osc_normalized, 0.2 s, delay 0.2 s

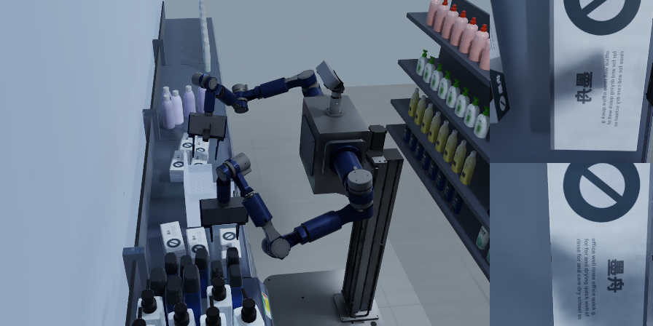R 485 -159 95, 14 24 -96, 99 -12 11, 86. L 434 317 75, 0 -17 -99, -100 -2 0, 79. Camera 490 1562 1227, -8 -82 -56, -99 10 0

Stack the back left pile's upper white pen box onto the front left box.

[0.042, -0.018, 0.014, 0.006, 0.057, 0.006, -1.00, 0.286, -0.041, 0.055, 0.003, -0.033, 0.067, -0.87]
